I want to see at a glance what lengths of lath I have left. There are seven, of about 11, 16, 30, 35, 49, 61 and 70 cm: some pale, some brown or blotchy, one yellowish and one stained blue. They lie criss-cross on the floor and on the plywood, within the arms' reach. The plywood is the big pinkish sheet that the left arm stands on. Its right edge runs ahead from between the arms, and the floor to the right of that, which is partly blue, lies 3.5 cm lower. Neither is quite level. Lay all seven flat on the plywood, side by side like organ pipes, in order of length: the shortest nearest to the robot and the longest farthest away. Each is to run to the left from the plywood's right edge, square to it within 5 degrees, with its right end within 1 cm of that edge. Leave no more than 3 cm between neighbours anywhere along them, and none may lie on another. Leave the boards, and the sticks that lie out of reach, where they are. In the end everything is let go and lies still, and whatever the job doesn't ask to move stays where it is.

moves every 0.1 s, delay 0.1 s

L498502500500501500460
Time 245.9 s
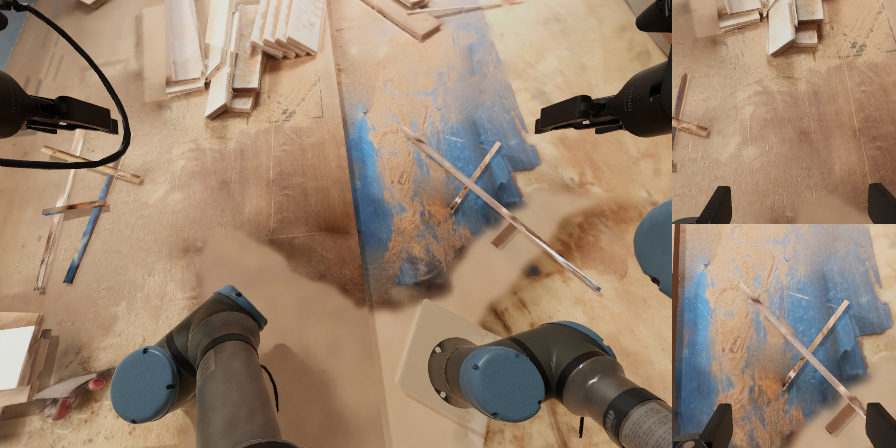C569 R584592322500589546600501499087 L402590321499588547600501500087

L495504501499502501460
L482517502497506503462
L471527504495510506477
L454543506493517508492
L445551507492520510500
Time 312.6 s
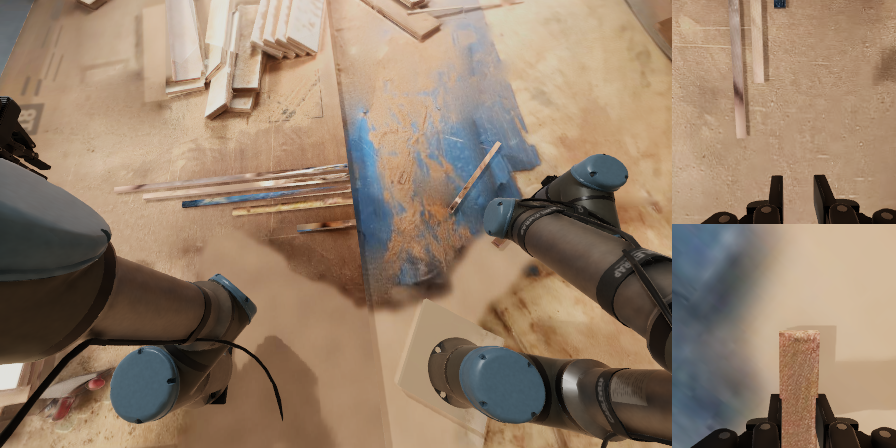C569 R617694315502600500567498426024 L337635328501600500510500401023

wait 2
R500496501
R500493500
R498479500
R497467500
R489456501500502500490
R482455500500503500490
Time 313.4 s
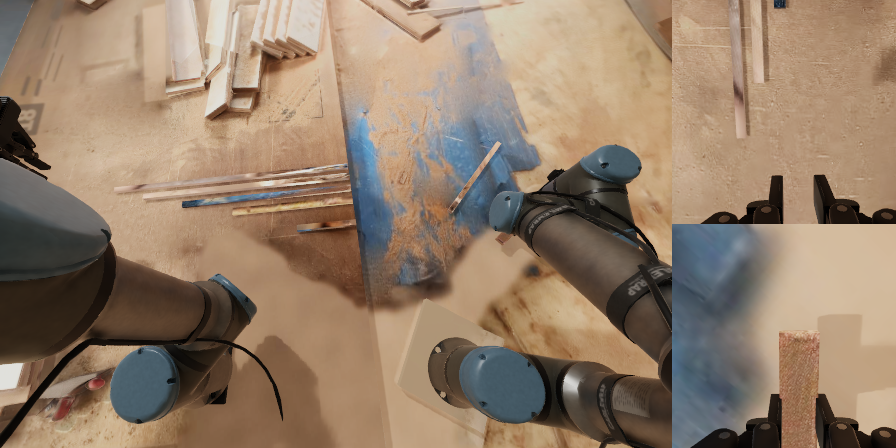C569 R616683315502600500567498426024 L337635328501600500510500401023

R466467499501506500490
R456479498501507500490
R440493497500509500490
R432497496500510500490
R424501496500511500490
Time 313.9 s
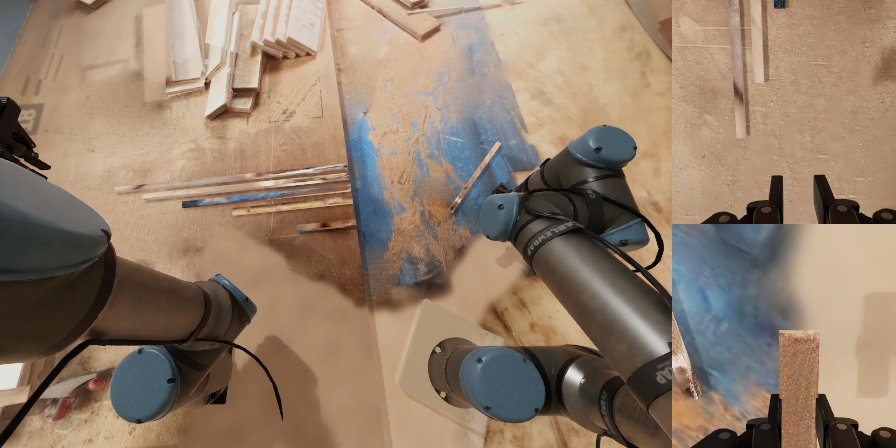C569 R594674315502600500558499418024 L337635328501600500510500401023

R422501495500512500490
R421501496500512500490
R421500495500512500490
R421500496500512500490
R421500496500512500490
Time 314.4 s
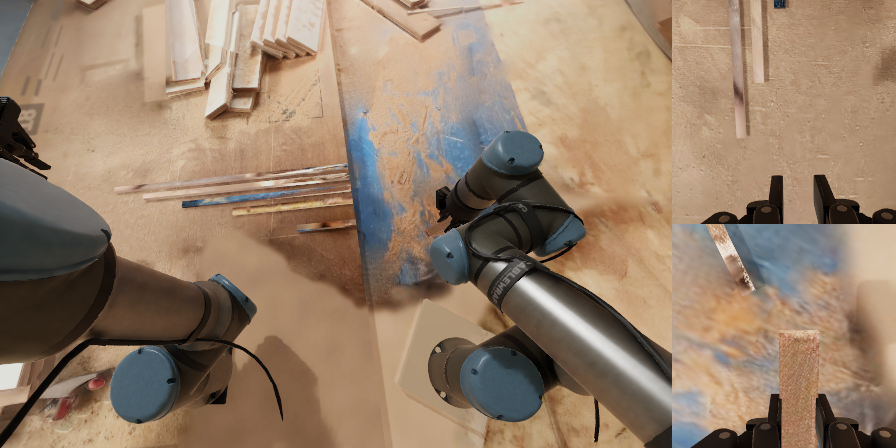C569 R558674312502600500541499409024 L337635328501600500510500401023

R420501496500512500490
R420501496501512500490
R421500497501511500490
R422500497501511500490
R428502497500511500490
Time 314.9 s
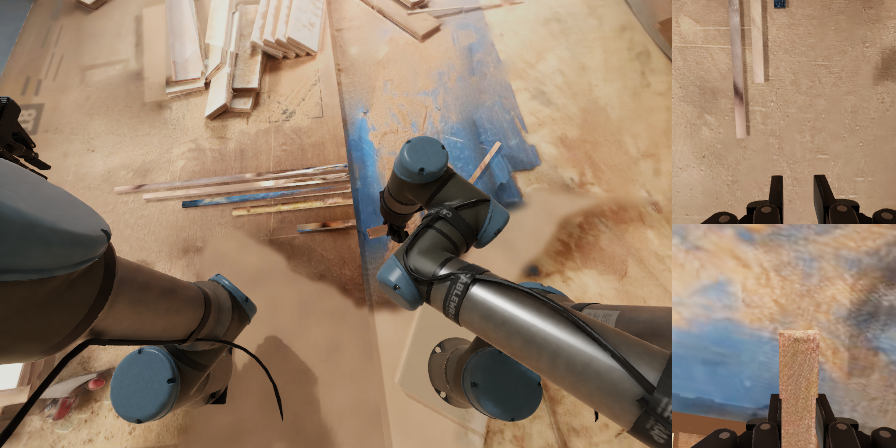C569 R519674310502600501522500403024 L337635328501600500510500401023

R433504497500511500490
R447510498500508500490
R456515498500506500490
R474519499500504500490
R482519499
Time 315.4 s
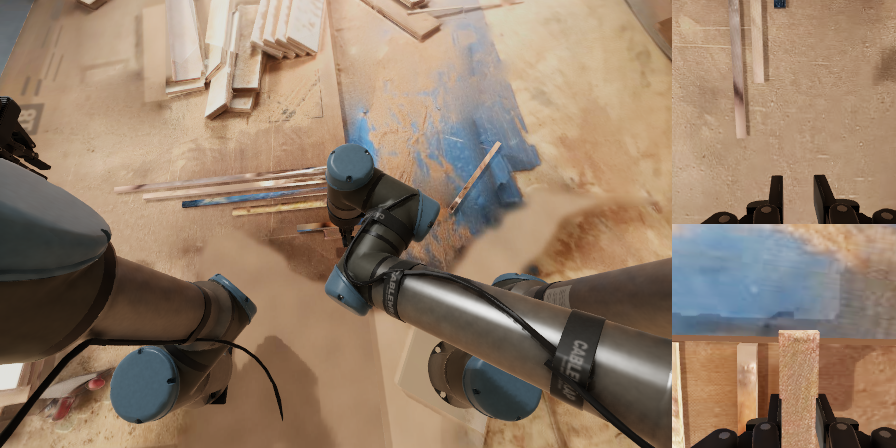C569 R499678309502600500512500401024 L337635328501600500510500401023

R493514500
R497510499
R500504500
R501502500
hold
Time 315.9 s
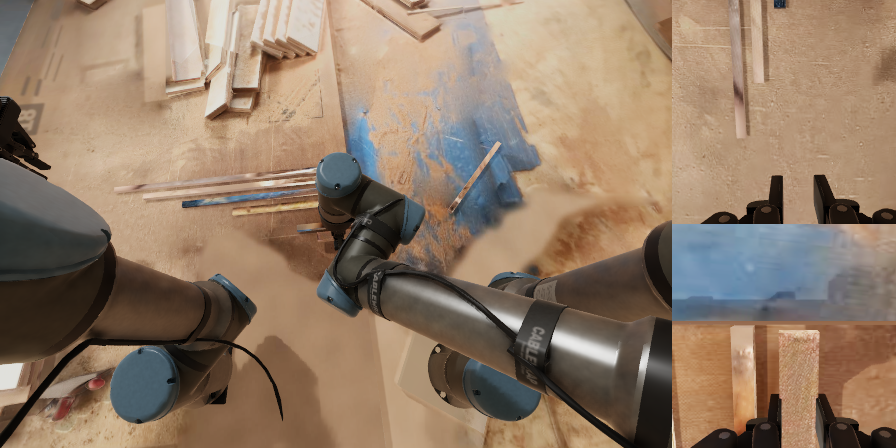C569 R497682309502600500511500401024 L337635328501600500510500401023

hold
R500502500
R500503500
R499507500
R499510500
R499513500
R500513500
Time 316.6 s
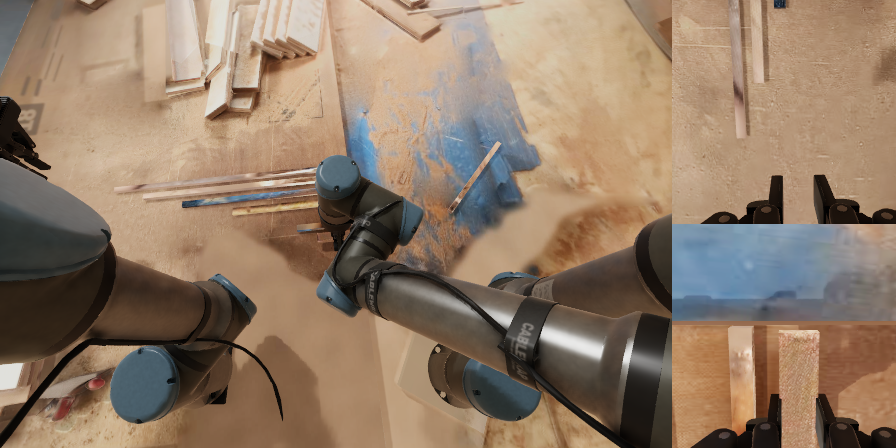C569 R497686309502600500511500401024 L337635328501600500510500401023

R500509500
R500506500
R500502500500500500514
R500502500500500500507
R500501500500500500507
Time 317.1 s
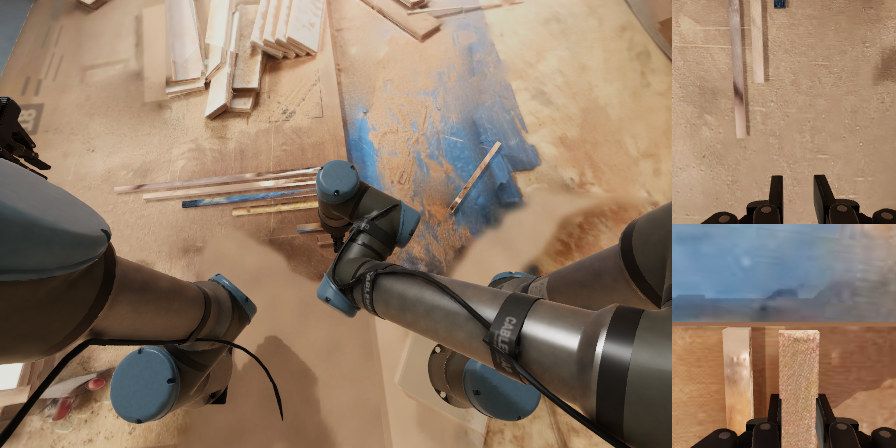C569 R496687309502600500511500401031 L337635328501600500510500401023

hold
hold
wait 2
R500497500
R500494500
R502484501
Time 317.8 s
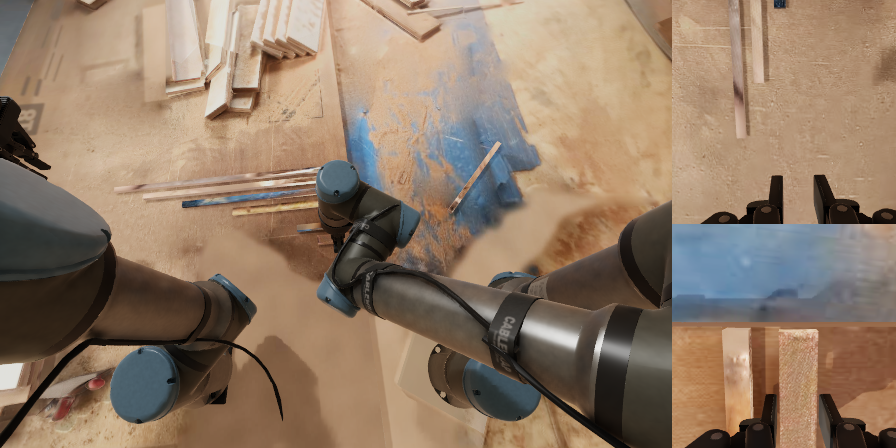C569 R497687309502600500511500401031 L337635328501600500510500401023

R503475502
R515474508500497500514
R527478514500494500514
R549488524500489500514
R562494531500486501500
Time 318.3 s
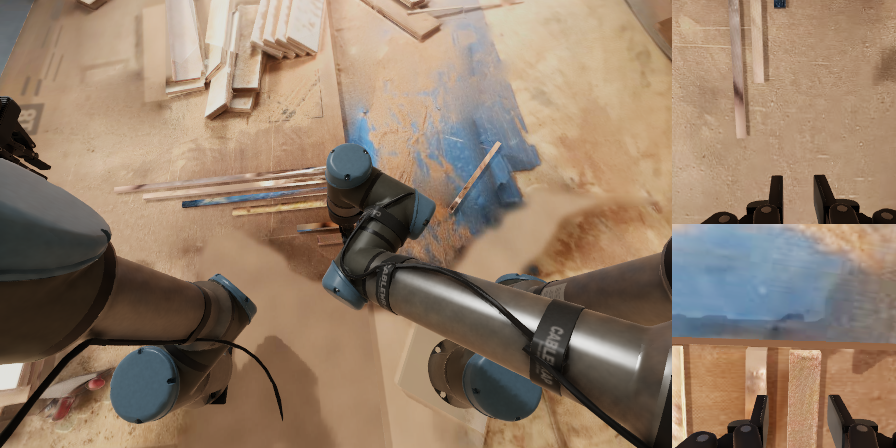C569 R509678315502600500520500402045 L337635328501600500510500401023

R575499536500484500500
R577499537500483500500
R579499538500483500500
R579499538499483500500
R578500538499483500500
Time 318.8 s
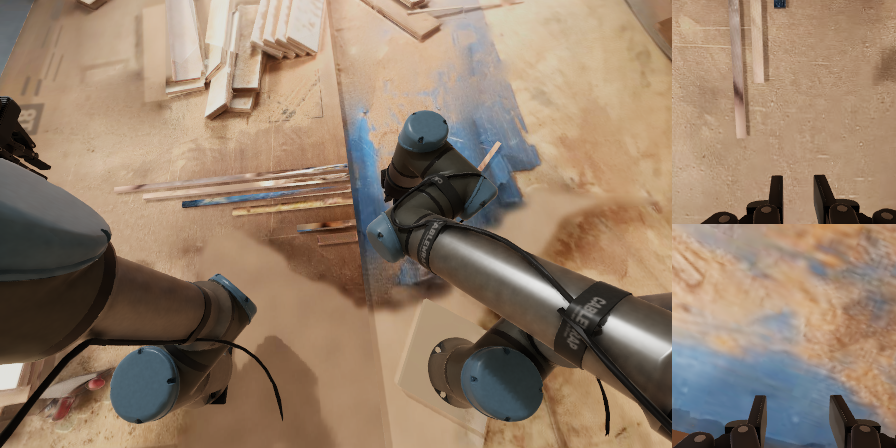C569 R540678331502600501542500409045 L337635328501600500510500401023

R578500538499483500500
R579500538500483500500
R579499539500483500500
R579501538500483500500
R579502538499483500500
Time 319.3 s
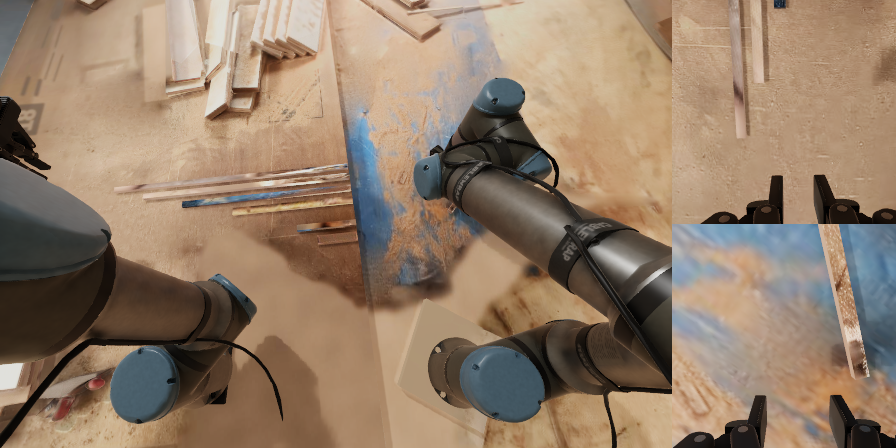C569 R576678349502600501565499424045 L337635328501600500510500401023

R571506534499485500500
R564508531499486500500
R543510521500491500500
R529509514500494500500
R511506506
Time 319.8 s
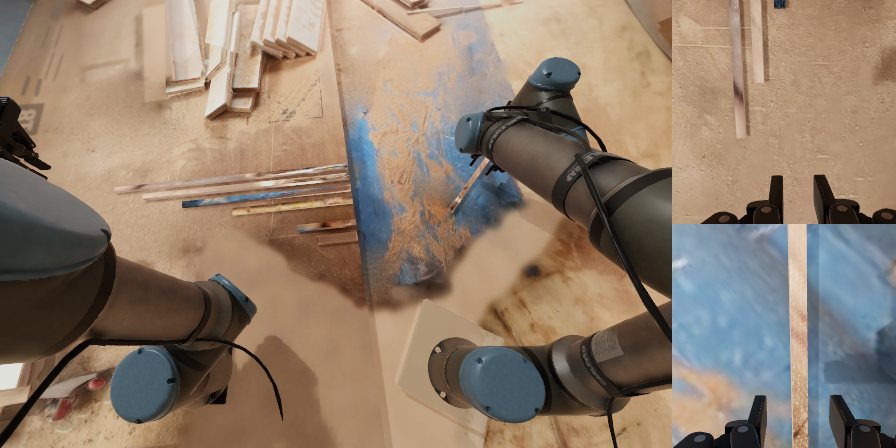C569 R601682361502600500578498437045 L337635328501600500510500401023

R506503503
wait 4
R500502500
R500504500
R500514500
R500522500
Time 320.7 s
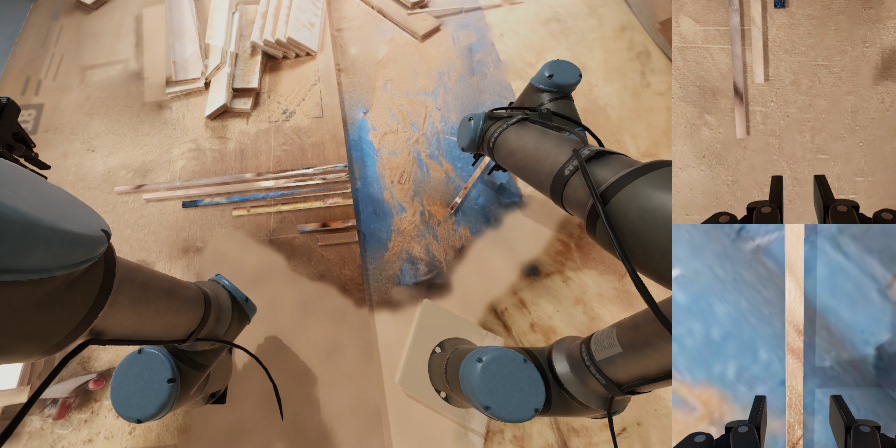C569 R603685362502600500578498438045 L337635328501600500510500401023

R500528500
R500527500
R500520500
R500512499
R500504500500500499460
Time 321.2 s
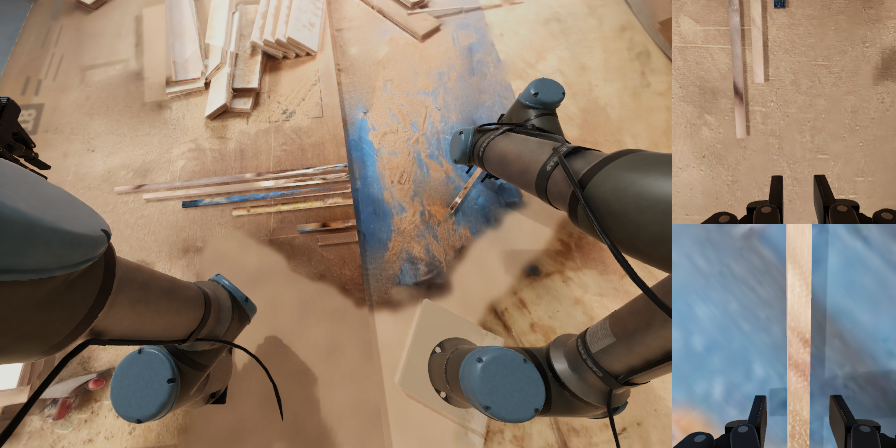C569 R602694362502600500578498438045 L337635328501600500510500401023

R500501500500500499460
R500498500500500500460
R500496500500500500469
R500496500500500500484
R500497501500500500486
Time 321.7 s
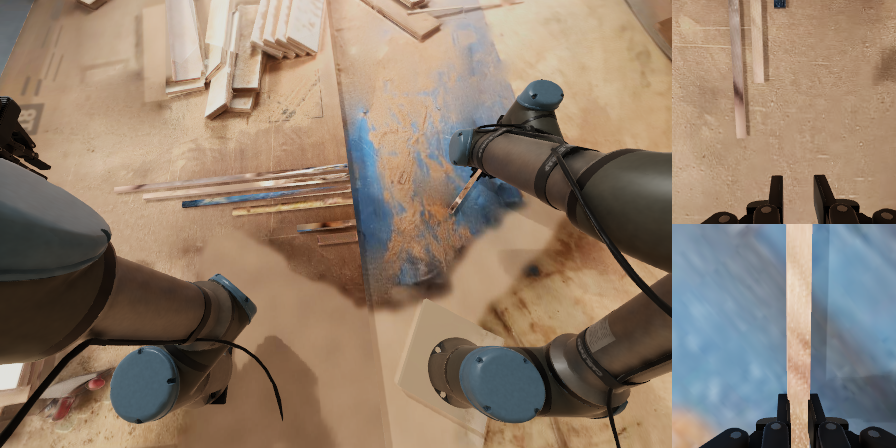C569 R603694361503600500579498438014 L337635328501600500510500401023

R499498501500500500486
R499498501500500500486
hold
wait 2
R500496500
R500493500
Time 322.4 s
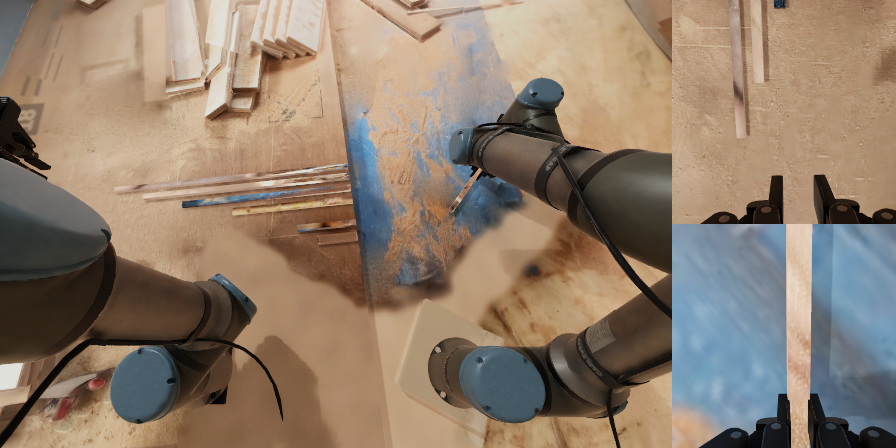C569 R603693362503600500579498438014 L337635328501600500510500401023

R499479500
R497467499
R489457497500502500490
R482456495500503500490
R467467492501506501490
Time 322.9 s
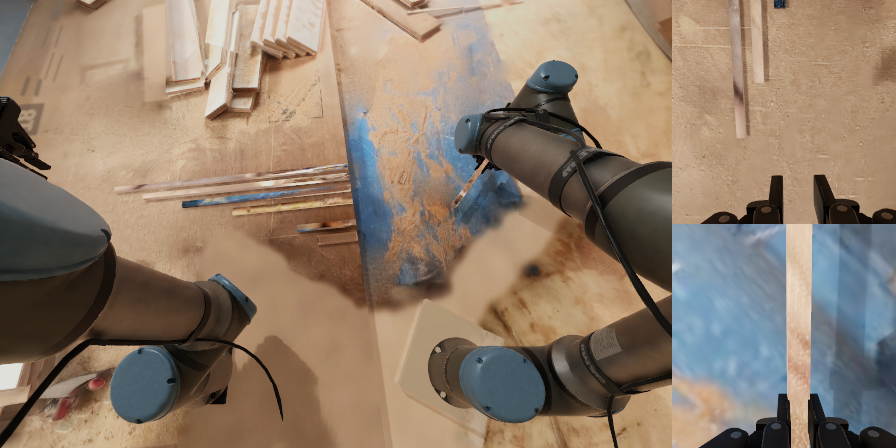C569 R599679361503600500577497437014 L337635328501600500510500401023

R457479489501507501490
R442493484500510501490
R434497483500511500490
R426501480500513500490
R424501480501513500490
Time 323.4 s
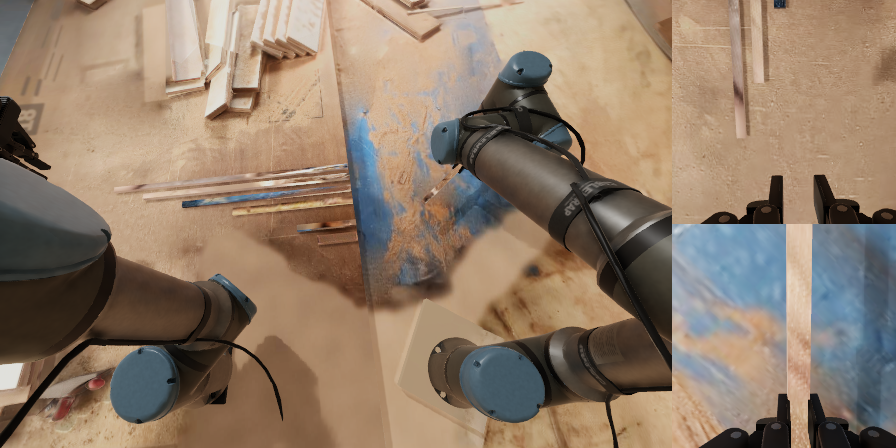C569 R574674354502600500567499426014 L337635328501600500510500401023

R424501479500513500490
R424500480500513500490
R423500479500513500490
R423501479500513500490
R423501479501513500490
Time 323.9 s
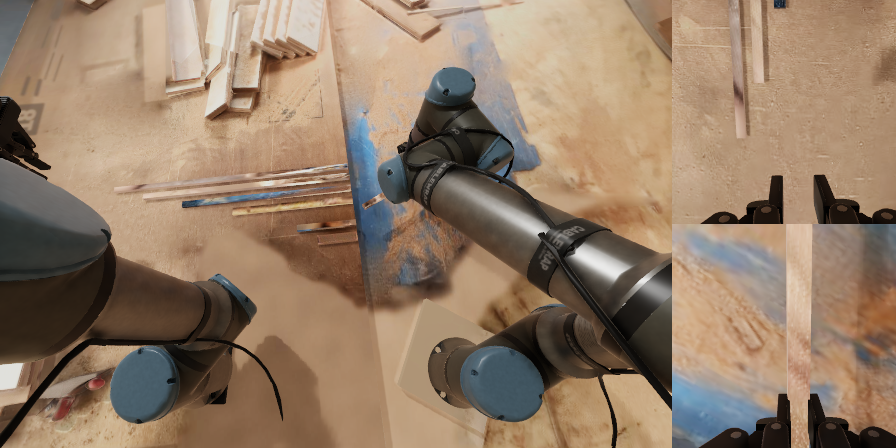C569 R539674344502600500550499413014 L337635328501600500510500401023

R424501480501513500490
R423501479500513500490
R423501479500513500490
R423501479500514500490
R424501479500514500490
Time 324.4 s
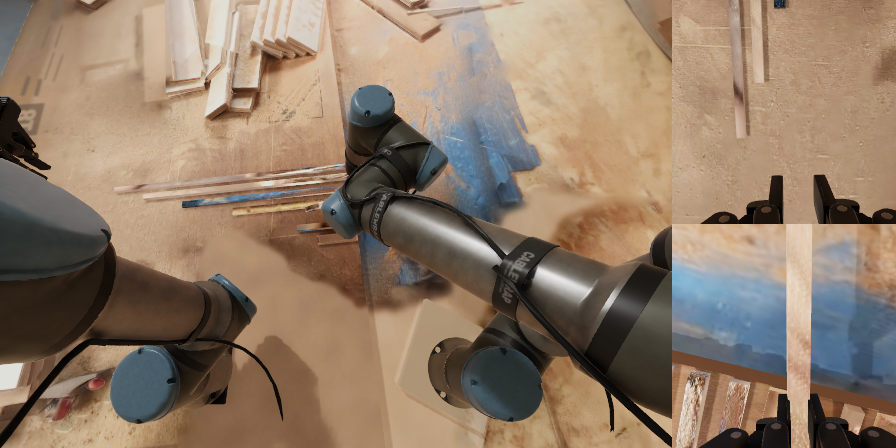C569 R501673334502600501528500404014 L337635328501600500510500401023

R428502481500513500490
R432503482500511500490
R445509485500509500490
R454514488500508500490
R470519492500505500490
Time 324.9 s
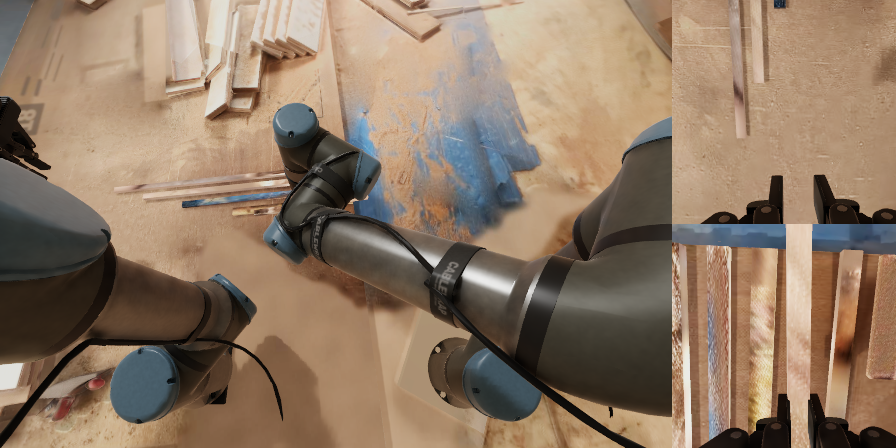C569 R476676327502600500514500401014 L337635328501600500510500401023

R478520494500504500490
R490516497
R496512498
R500506500
R500504500
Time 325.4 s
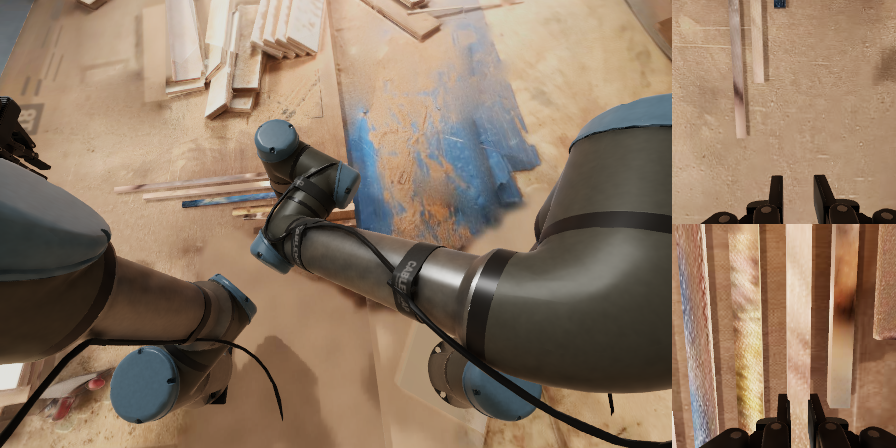C569 R470681325502600500510500401014 L337635328501600500510500401023

hold
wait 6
R500501499
R501502499
R501507499
R502511499
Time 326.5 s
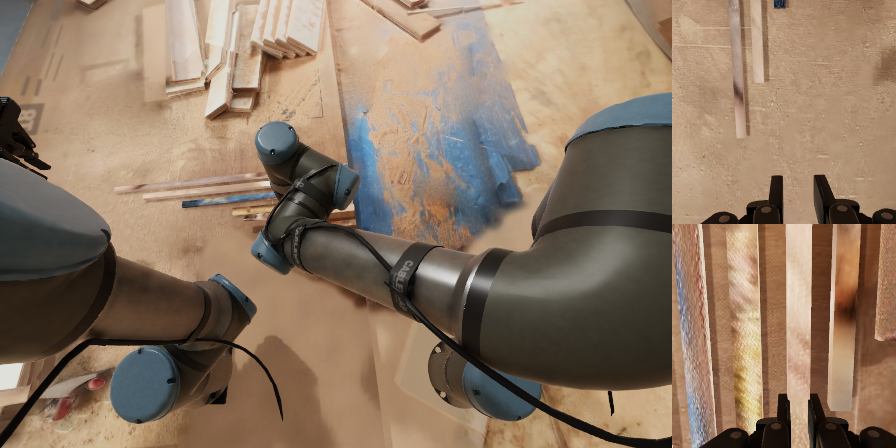C569 R470683325502600500510500401014 L337635328501600500510500401023

R501514500
R501514500
R501511500
R501507499
R501503499500500500514
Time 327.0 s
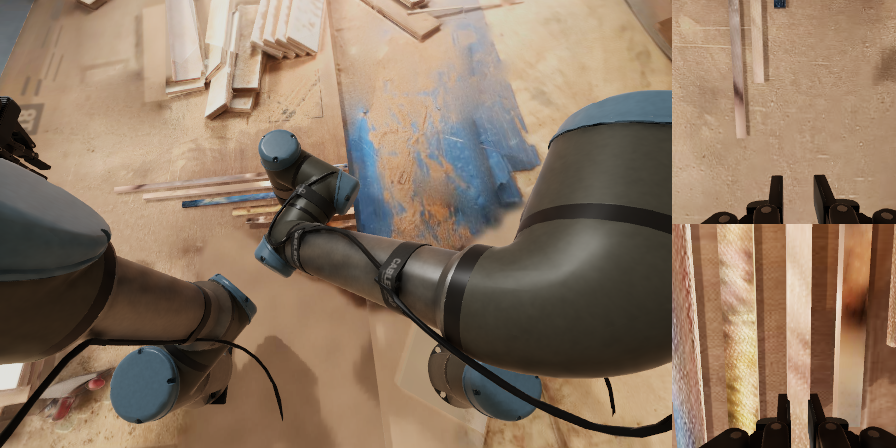C569 R470687325502600500510500401014 L337635328501600500510500401023

R501501500500500500507
R501501500500500500507
hold
hold
hold
